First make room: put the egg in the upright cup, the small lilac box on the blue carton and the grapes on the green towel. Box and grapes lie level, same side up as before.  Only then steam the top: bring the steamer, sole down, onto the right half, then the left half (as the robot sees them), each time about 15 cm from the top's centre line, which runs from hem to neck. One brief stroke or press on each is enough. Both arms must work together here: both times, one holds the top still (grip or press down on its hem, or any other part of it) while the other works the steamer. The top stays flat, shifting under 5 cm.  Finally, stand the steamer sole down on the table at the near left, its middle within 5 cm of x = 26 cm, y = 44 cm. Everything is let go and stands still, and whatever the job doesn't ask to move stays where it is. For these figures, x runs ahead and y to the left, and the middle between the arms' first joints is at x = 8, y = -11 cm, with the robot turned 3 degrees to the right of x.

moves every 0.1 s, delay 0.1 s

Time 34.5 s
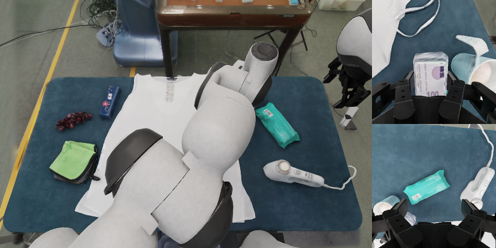C567 R612637329501600495504495400085e572544222 L563688356514598514560481578047e494584255

L488492493500499504490
L490491493500499503490
L492491494
L495493495
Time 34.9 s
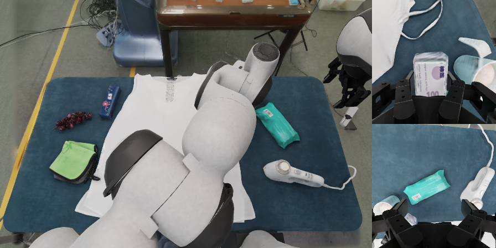C567 R612637329501600495504495400085e572544222 L561687355510598514560483578047e494582254

L497496497
L499499498
hold
L501503501
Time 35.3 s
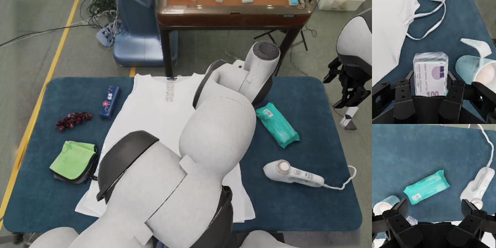C567 R612637329501600495504495400085e572544222 L560685354510599514560483578047e493580253

L502502502
L502501503
L502501503
L502501503
L502501503
L502501503
L502501503
L502501503
L502501503
L502501503
L502501503
L502501503
L502501503
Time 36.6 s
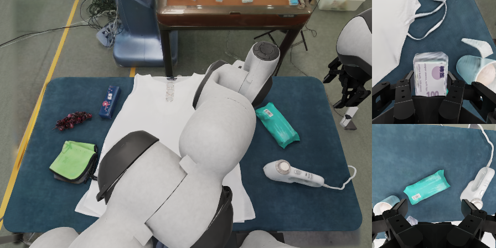C567 R612637329501600495504495400085e572544222 L560686354510599514560483578047e493580253

L501502502
L501501501
hold
hold
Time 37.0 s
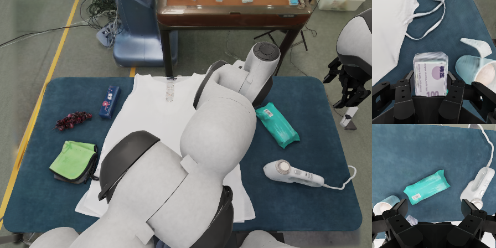C567 R612637329501600495504495400085e572544222 L560686355510598514560483578047e493581254

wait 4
L490500500499502500490
L481500501499503500490
L467500502499506500490
L457499500499509501490
L450497496498511501490
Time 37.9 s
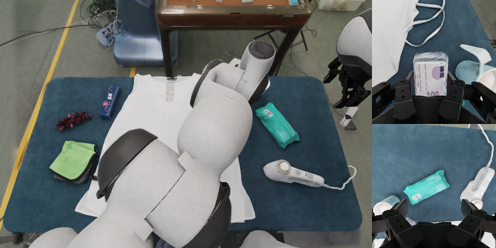C567 R612637329501600495504495400085e572544222 L554687358509599514562483576047e491580255

L448494492498512500490
L448492489498512500490
L449492487498512500490
L450492486498512500490
